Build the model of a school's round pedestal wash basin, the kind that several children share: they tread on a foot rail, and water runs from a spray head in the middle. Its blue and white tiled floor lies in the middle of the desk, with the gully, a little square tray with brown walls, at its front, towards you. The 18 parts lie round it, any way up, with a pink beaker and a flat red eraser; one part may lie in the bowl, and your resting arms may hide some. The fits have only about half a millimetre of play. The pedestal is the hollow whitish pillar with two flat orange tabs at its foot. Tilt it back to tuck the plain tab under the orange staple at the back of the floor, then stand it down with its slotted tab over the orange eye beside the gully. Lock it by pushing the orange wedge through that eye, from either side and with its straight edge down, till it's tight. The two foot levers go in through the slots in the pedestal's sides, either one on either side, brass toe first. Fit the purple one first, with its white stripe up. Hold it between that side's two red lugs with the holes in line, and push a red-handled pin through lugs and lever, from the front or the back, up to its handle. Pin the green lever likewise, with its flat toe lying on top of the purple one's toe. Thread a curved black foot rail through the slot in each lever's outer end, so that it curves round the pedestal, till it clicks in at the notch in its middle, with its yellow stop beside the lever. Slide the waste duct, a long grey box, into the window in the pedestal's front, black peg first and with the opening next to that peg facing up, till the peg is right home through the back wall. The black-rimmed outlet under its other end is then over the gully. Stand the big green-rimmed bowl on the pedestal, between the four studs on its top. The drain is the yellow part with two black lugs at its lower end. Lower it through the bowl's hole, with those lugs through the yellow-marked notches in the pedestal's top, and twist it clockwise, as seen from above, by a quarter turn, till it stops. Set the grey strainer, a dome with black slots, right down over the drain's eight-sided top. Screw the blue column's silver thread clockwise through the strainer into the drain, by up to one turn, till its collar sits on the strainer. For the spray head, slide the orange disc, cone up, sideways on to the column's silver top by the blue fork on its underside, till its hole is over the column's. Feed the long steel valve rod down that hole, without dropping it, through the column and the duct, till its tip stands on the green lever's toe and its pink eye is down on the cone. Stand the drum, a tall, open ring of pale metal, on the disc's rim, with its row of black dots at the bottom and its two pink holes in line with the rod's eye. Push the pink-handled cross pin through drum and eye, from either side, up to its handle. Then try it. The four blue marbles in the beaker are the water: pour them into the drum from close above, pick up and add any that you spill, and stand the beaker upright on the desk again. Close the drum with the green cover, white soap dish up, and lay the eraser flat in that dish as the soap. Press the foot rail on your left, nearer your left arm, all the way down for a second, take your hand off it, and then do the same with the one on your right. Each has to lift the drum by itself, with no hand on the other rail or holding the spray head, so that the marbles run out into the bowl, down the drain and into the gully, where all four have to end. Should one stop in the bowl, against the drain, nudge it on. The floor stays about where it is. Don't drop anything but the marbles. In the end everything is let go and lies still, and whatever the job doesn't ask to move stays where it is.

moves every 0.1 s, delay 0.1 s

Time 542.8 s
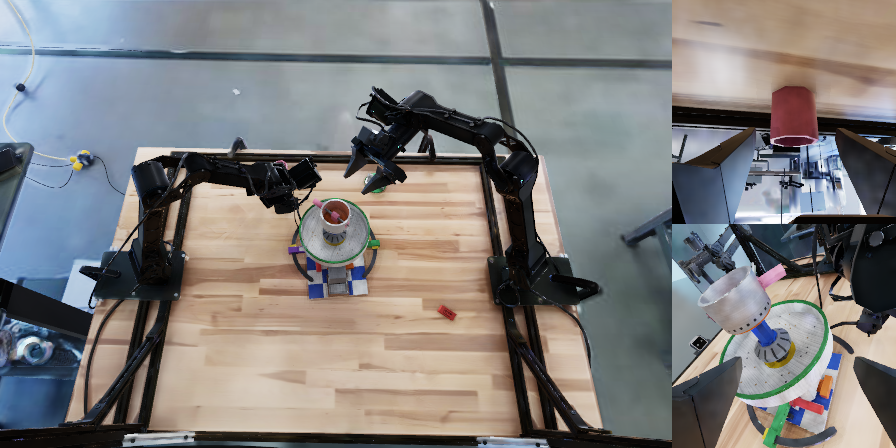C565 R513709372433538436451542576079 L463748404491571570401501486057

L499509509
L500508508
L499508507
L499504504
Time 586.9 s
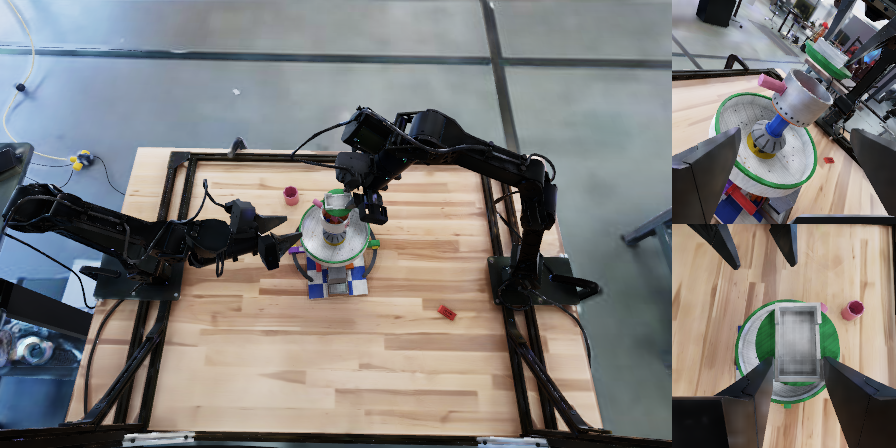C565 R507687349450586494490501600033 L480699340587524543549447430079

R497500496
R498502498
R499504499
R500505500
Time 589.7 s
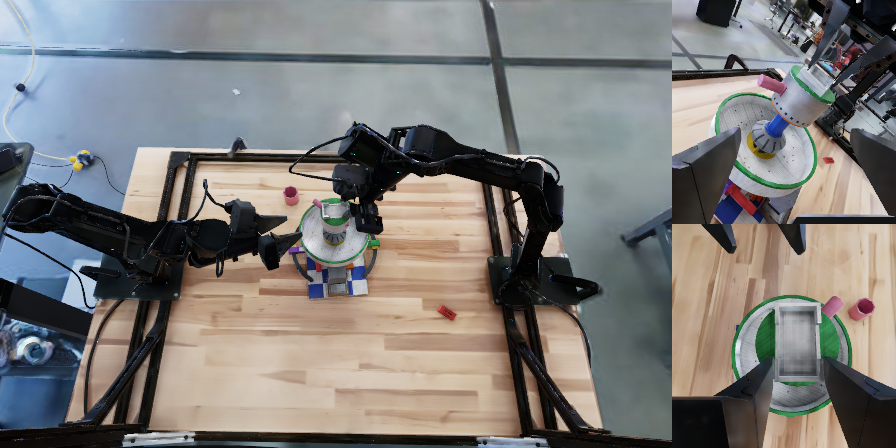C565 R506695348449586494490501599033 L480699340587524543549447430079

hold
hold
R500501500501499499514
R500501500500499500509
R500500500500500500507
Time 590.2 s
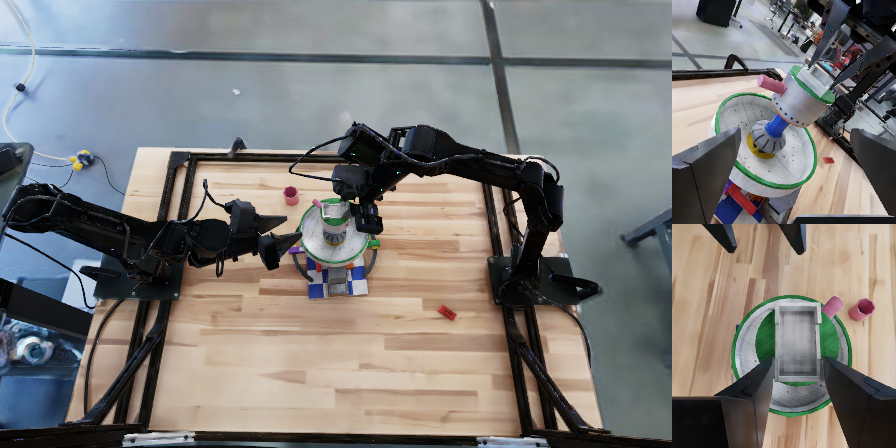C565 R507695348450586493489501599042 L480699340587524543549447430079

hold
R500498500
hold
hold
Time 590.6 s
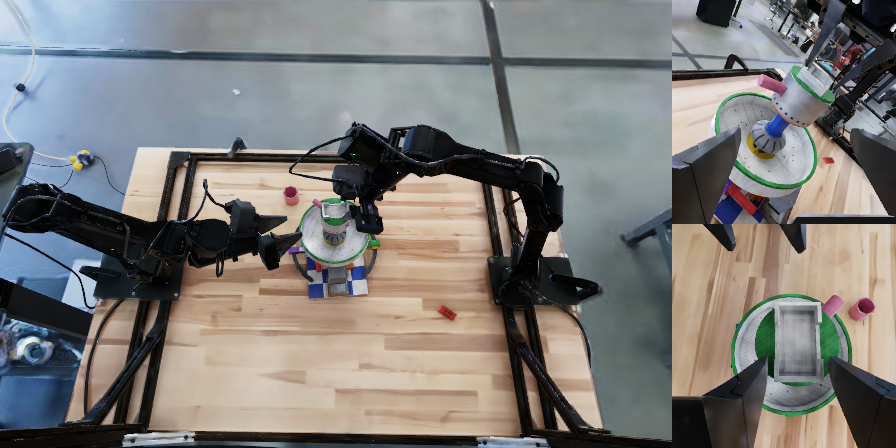C565 R507695348450586494489501599042 L480699340587524543549447430079

hold
R503495500
R505490500
R513486500
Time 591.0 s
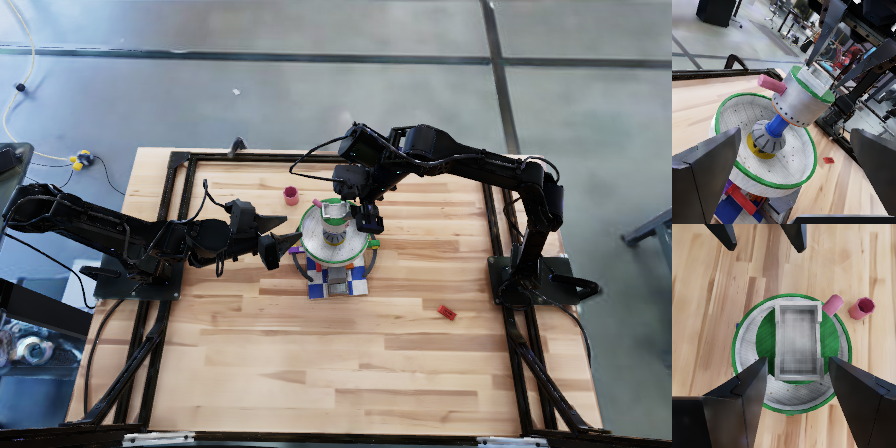C565 R507693348450586494489501599042 L480699340587524543549447430079

R520486500499502500500
R519494498499503500500
R515503497499503499500
R513507497499503499500
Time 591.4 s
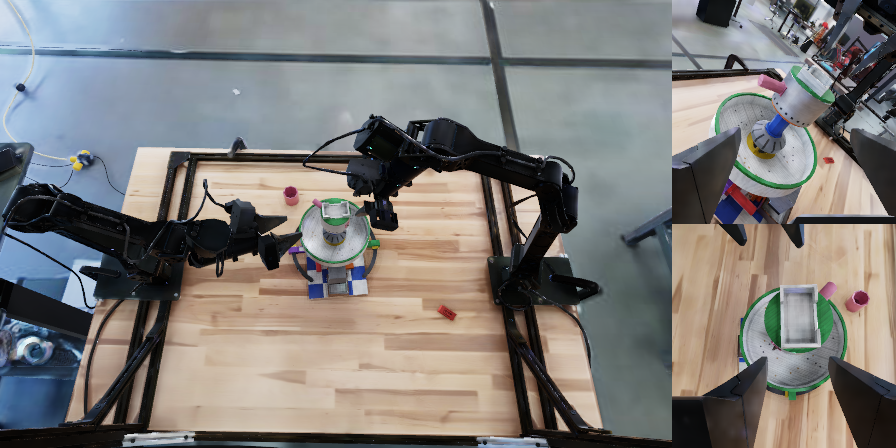C565 R514690347450586494492502600042 L480699340587524543549447430079

R513506496499503500500
R511505496500503500500
R510504496500503500500
R511504496500503500500
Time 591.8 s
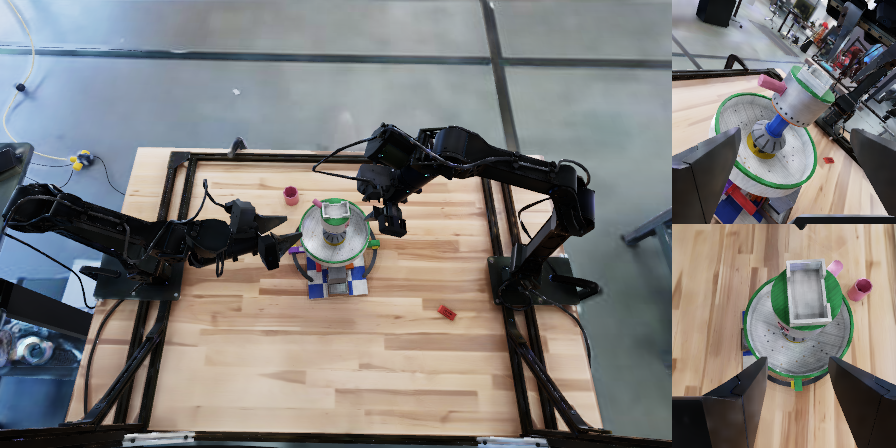C565 R519692346449586496496502600042 L480699340587524543549447430079

R513506495
R513506496500503500500
R513506495500503500500
R512506496500503500500
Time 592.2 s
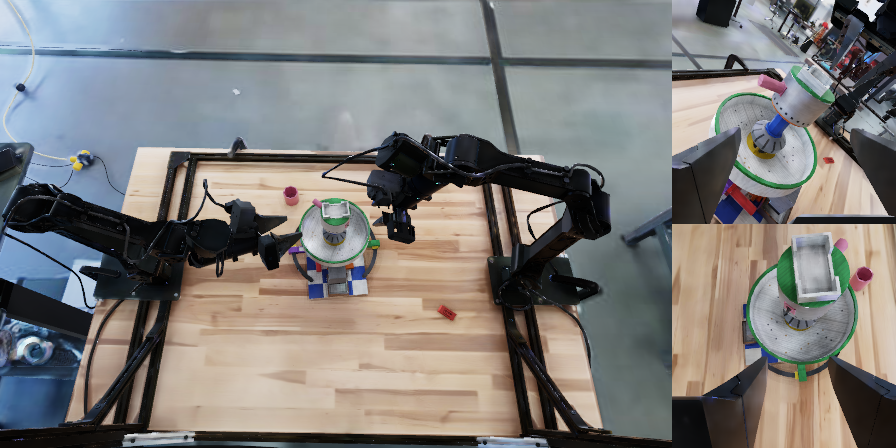C565 R524694344449586498500502600042 L480699340587524543549447430079

R512507495500503499500
R512507495
R512507494500503500500
R513506495
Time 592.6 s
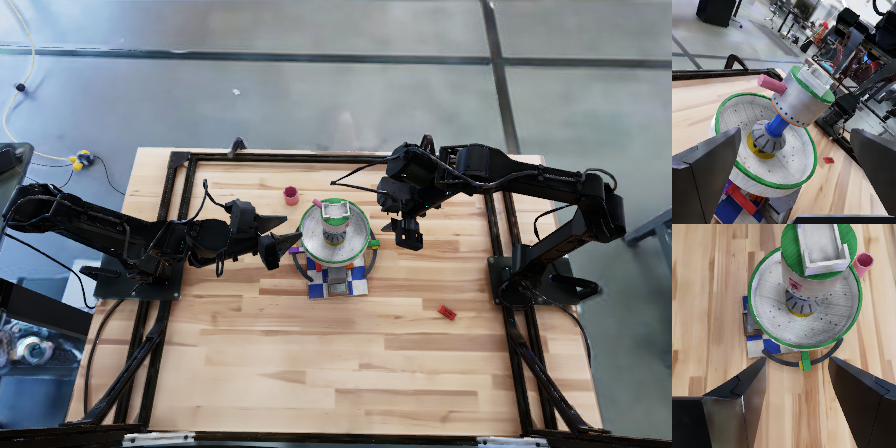C565 R529696341450586500503502600042 L480699340587524543549447430079

R512507495500503500500
R513507495500503500500
R509505496
R509505497500502500500
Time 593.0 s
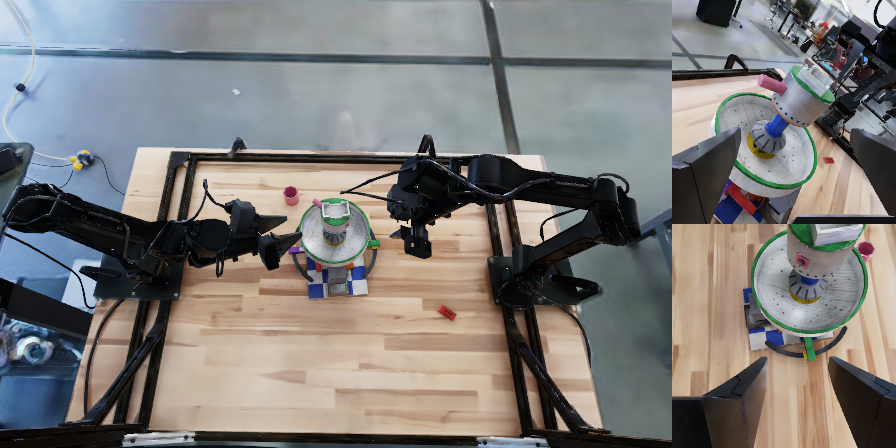C565 R534698339449586502507502600042 L480699340587524543549447430079

R510506496500502500500
R512508495500503500500
R512509495500503499500
R512508495500503499500
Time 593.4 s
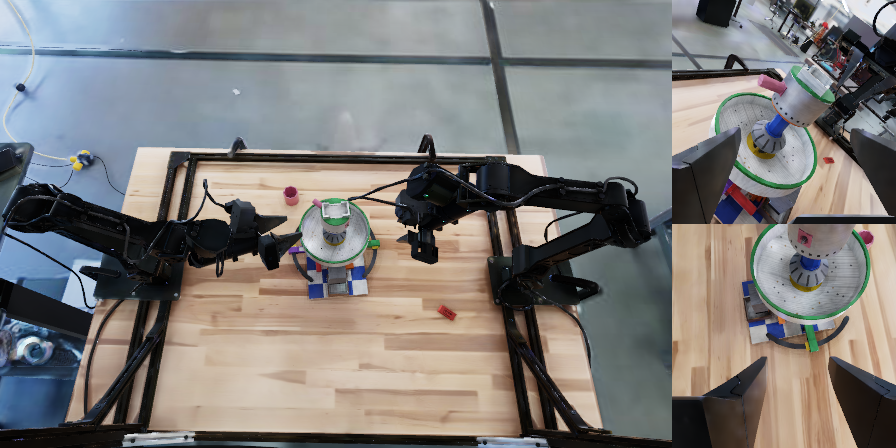C565 R538701337450586504510502599042 L480699340587524543549447430079

R512508495
R509506496500502500500
R508506496500502500500
R510508496500503500500
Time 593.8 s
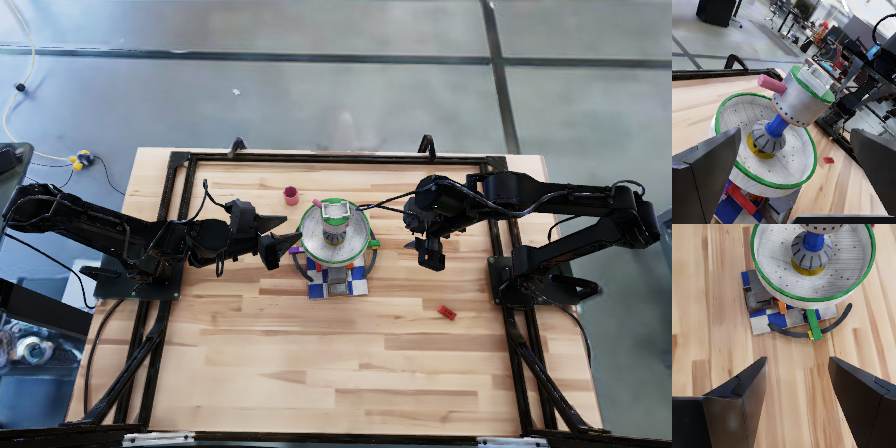C565 R542703335450587505513501599042 L480699340587524543549447430079

R511509495
R511509495500503500500
R511509495500503500500
R512509495500503500500
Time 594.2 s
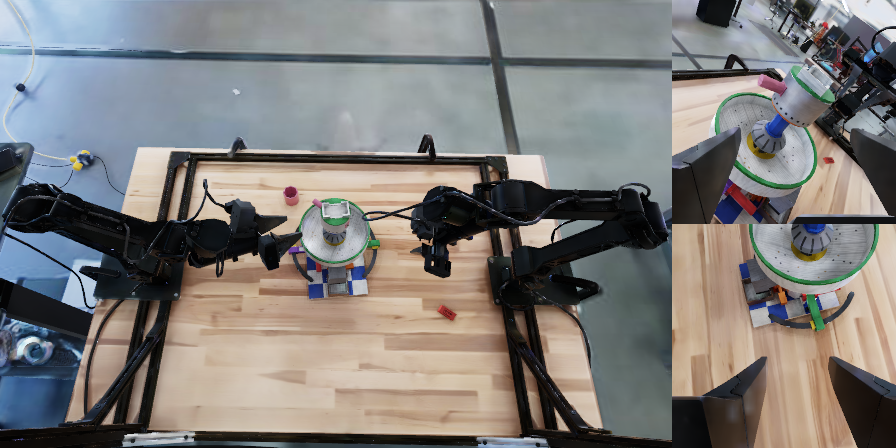C565 R546706333450586508517501599042 L480699340587524543549447430079

R508507496
R508507497500502500500
R509509496500503500500
R510510495500503500500
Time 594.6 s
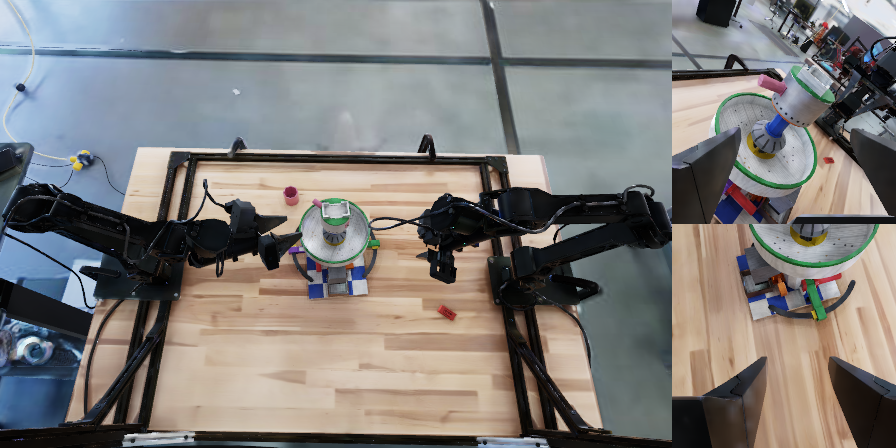C565 R550709331450586509519501598042 L480699340587524543549447430079

R510510495500503500500
R510510495500503500500
R510510496500503500500
R508508496
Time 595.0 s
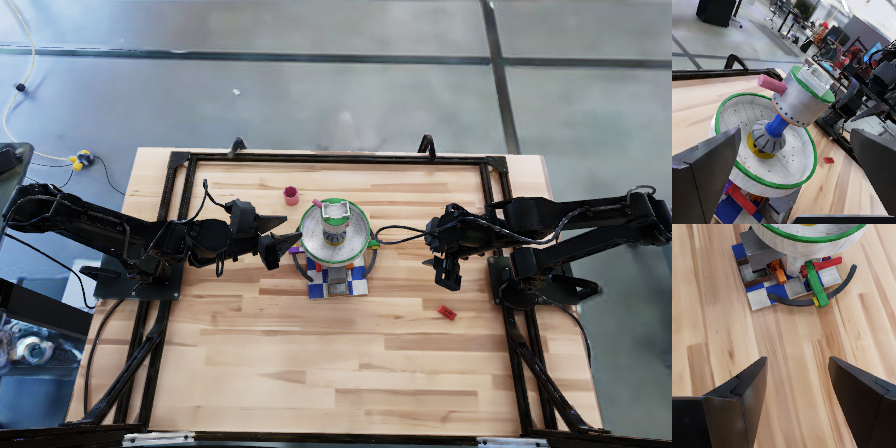C565 R554713329451586511523501597042 L480699340587524543549447430079

R507508496500503500500
R508510495500503500500
R509511495500503500500
R509511495499503500500
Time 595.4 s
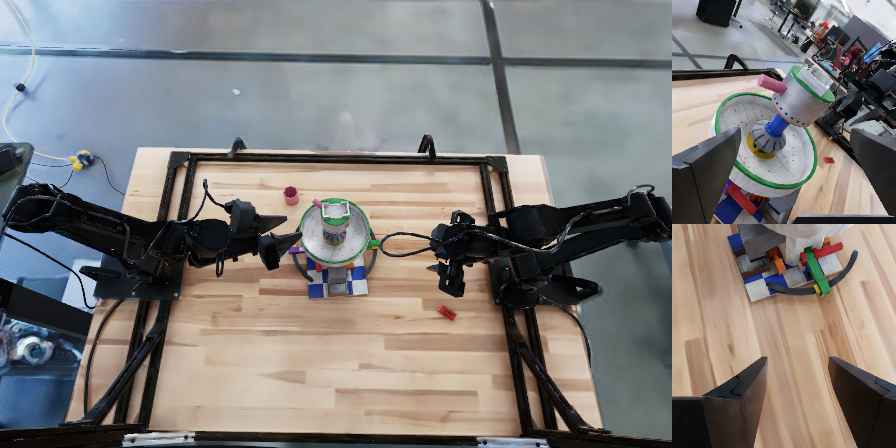C565 R557717327451586513527500596042 L480699340587524543549447430079

R509511495500504500500
R508510495500504500500
R507508496
R506508496499502500500
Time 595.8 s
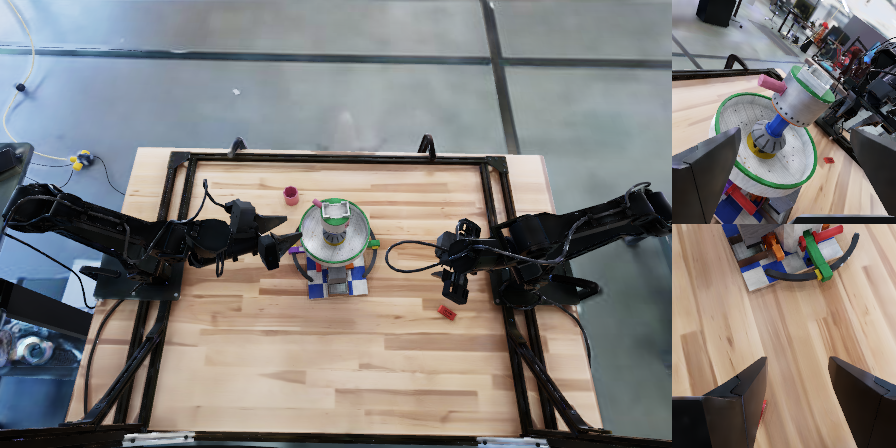C565 R560721325452586515531501595042 L480699340587524543549447430079

R507511495499503500500
R508512493499503499500
R508511493500503500500
R508511494500503500500
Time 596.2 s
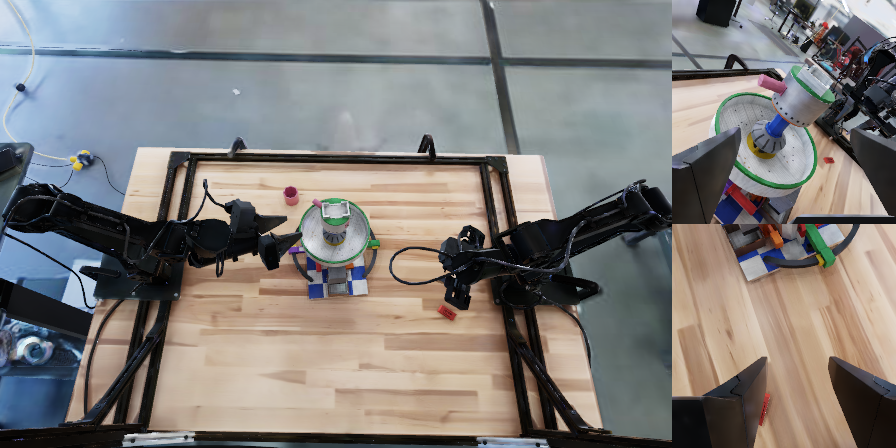C565 R563725323453587516534501594042 L480699340587524543549447430079

R508512494499503500500
R506508495499503500500
R506508495500503500500
R506509493500503500500
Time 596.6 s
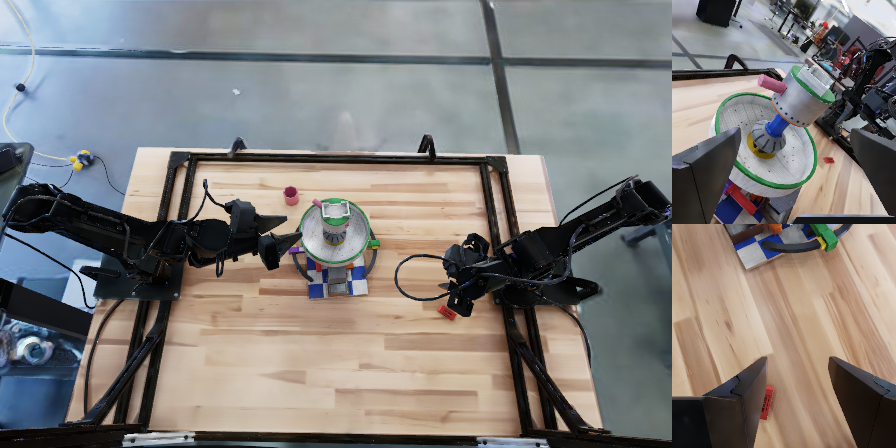C565 R566728320453586518538502593042 L480699340587524543549447430079

R507511492499503499500
R507511492499504499500
R507511492499503500500
R507511492500503500500
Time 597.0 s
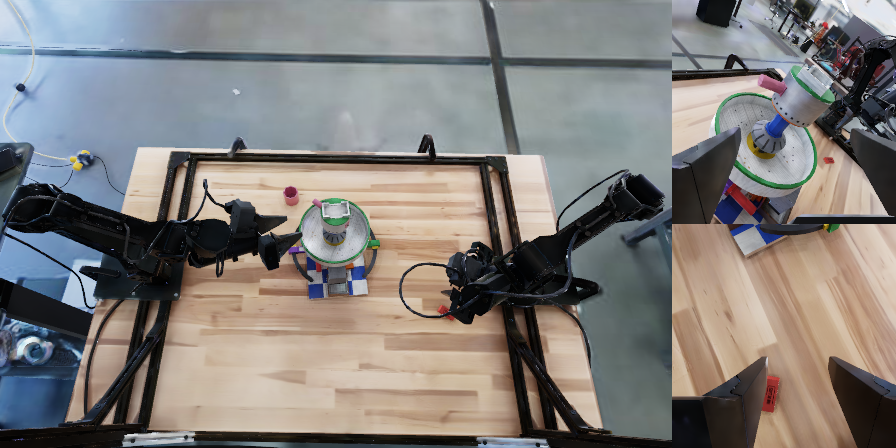C565 R569732317454587519542502591042 L480699340587524543549447430079

R505507496
R505507495500502500500
R506509493500503500500
R507511491500503499500
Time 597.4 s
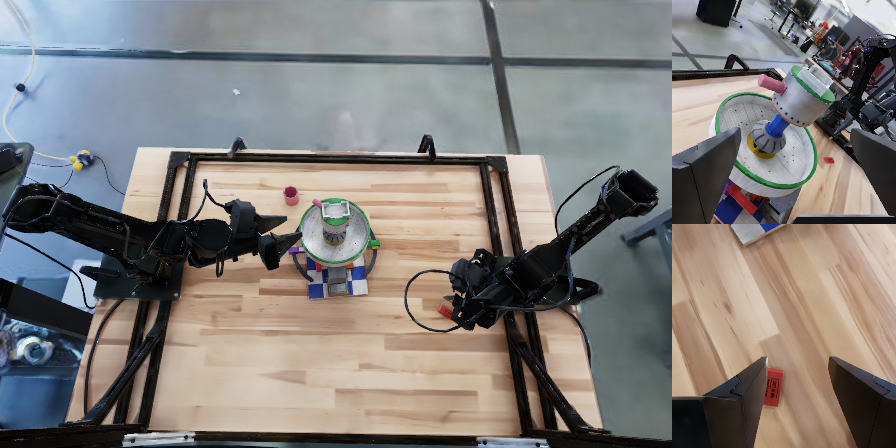C565 R571735314455587520544502590042 L480699340587524543549447430079

R507510491499503499500
R506509493499503500500
R506508493500503500500
R507508493
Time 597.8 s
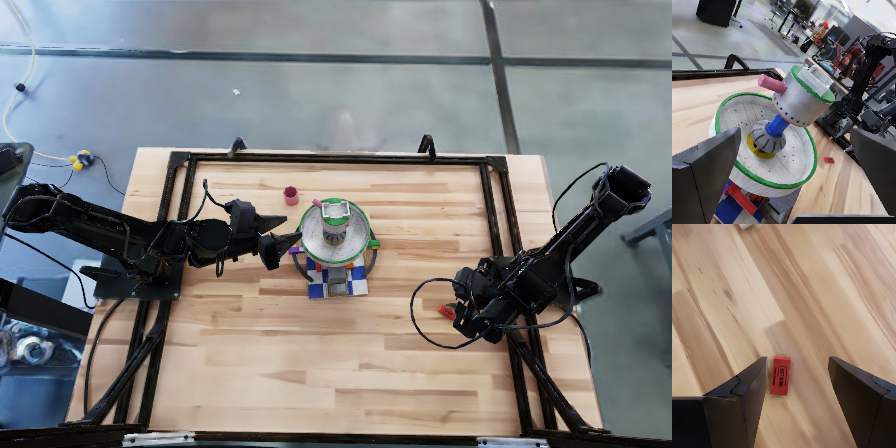C565 R573739311456587522548503588042 L480699340587524543549447430079

R506507493500502500500
R505507494500503500500
R504505495
R504505496
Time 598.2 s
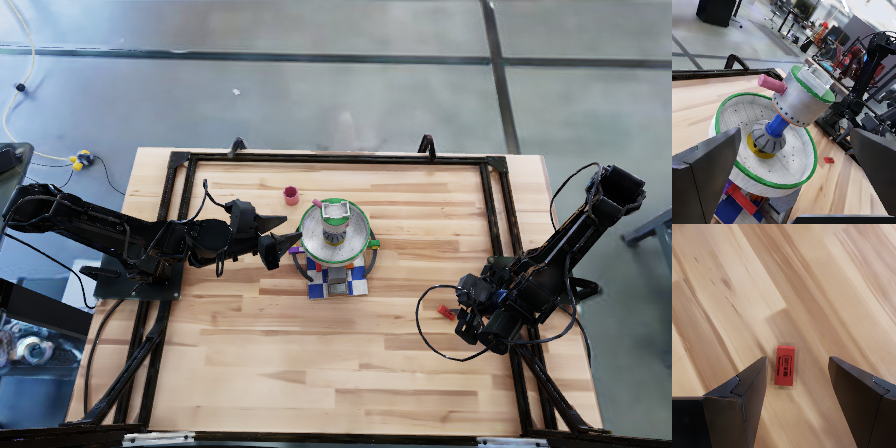C565 R575741308456587523551503586042 L480699340587524543549447430079

R504505497501502500500
R504505496
R503504496
R503503497
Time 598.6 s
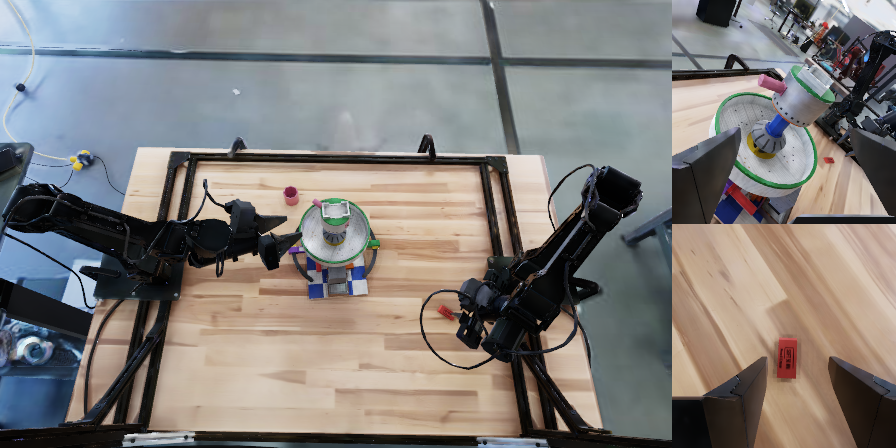C565 R576743307457587524552502586042 L480699340587524543549447430079

R502503497500501500500
R502503497
R503503498500502500500
R503503498
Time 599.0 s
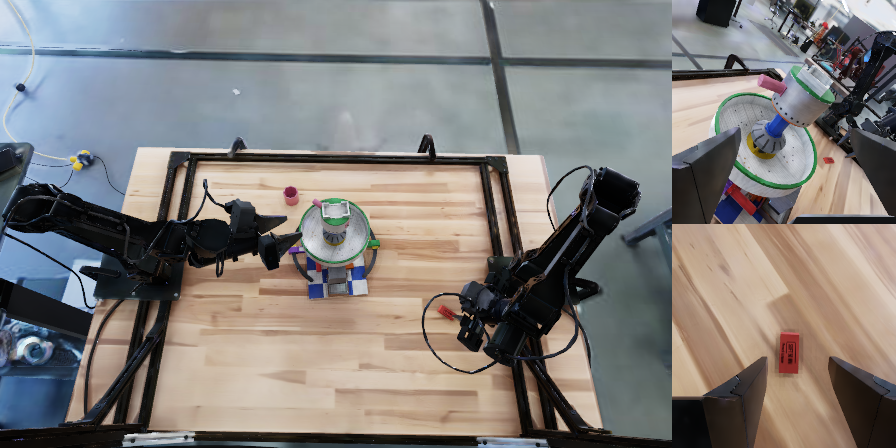C565 R577744306457587525553502585042 L480699340587524543549447430079

R503503497
R503503497
R502502498
R502503498501501500500
